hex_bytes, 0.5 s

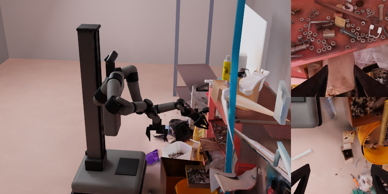R 74 1227 1949, 3 100 -2, 99 -3 -12, 89. L 419 1241 2139, 77 62 -17, -23 1 -97, 37. Camera 1273, 0 43 90, 100 0 0

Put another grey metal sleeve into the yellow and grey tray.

8008008008008008000288E871D8FB8018037F894F
